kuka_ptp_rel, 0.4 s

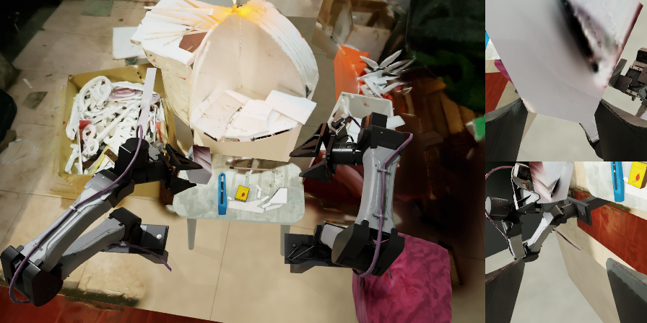R joints -14 67 69 -87 -61 10, 170 -195 705, 24 84 -49, -21 -45 -87, 87. L joints -27 38 30 -27 28 -87, 155 104 618, 43 -75 -51, 47 -30 83, 66. Camera -193 -49 1389, 46 1 -89, 6 -100 2

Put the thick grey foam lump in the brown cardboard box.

R: PTP_REL {A1 -0.35, A2 1.66, A3 3.81, A4 -0.58, A5 3.78, A6 -1.39}
R: GRIP(87.0)
L: PTP_REL {A1 13.84, A2 3.48, A3 2.92, A4 -9.76, A5 4.40, A6 15.21}
L: GRIP(24.7)
